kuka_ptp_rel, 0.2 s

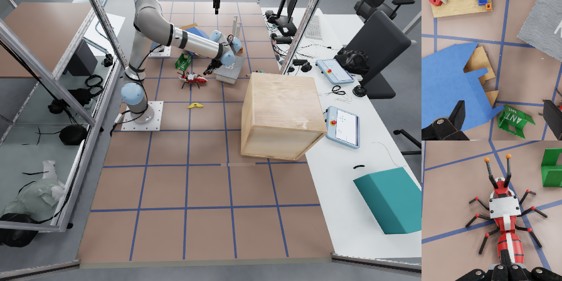R joints 103 -62 88 -80 -77 -154, 421 -75 107, -62 9 -78, 24 97 -8, 0. L joints -86 -92 -87 -94 87 -2, 500 265 347, -3 -4 -100, 11 -99 3, 89. Camera 421 -1124 993, 3 49 -87, 100 -3 2

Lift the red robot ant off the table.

R: PTP_REL {A1 0.09, A2 0.03, A3 0.09, A4 1.10, A5 0.68, A6 -1.67}
R: GRIP(0.1)
